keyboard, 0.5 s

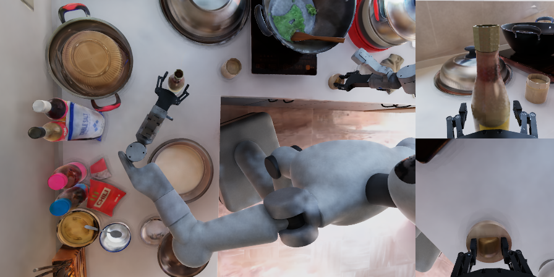R 759 860 186, -20 97 16, 62 0 78, 36. L 54 772 139, 49 5 87, 87 0 -49, 70. Camera 898, 20 98 -6, 98 -20 0

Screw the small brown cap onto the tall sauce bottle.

R> f5 s1 x1
